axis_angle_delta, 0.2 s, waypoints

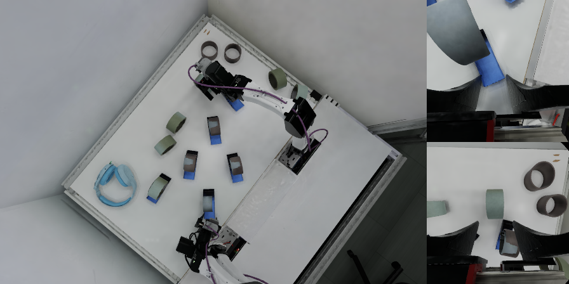R 503 -270 125, 63 0 -77, 0 -100 0, 87. L 125 218 23, 25 -78 -57, -95 -30 -1, 59. Camera 292 -6 1184, 4 -6 -100, -78 -62 1

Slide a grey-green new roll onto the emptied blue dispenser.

right position: 0.2 -0.1 0.1; rotation: 0.21 -0.98 -0.06 0.8; gripper: 8.6
left rotation: -0.68 0.73 0.02 0.1; gripper: 3.0
